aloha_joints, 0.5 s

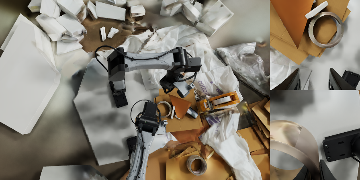R joints 59 63 52 -83 0 72, 71 -75 151, -3 -6 -100, -23 -97 6, 11. L joints -13 91 86 -87 20 50, 246 75 212, -11 -33 -94, -87 -43 26, 36. Camera 20 -84 1113, 7 22 -97, 95 -30 0
[-0.225, 1.593, 1.493, -1.512, 0.356, 0.867, 0.37, 1.027, 1.098, 0.912, -1.449, 0.006, 1.263, 0.12]

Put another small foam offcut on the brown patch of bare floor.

[-0.714, 1.832, 1.729, -1.513, -0.061, 1.207, 0.28, 1.089, 1.085, 0.553, -1.126, -0.004, 1.595, 0.05]
